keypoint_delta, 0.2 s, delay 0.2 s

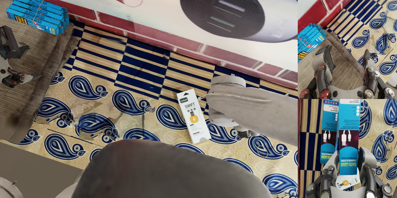R 289 909 79, 49 86 -13, -10 -9 -99, 42. L -309 820 230, 67 66 32, 43 0 -90, 64. Camera 1013, 0 99 16, 100 0 0

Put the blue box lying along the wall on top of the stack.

R504503512500499490498500505 L500500500502500496498500504
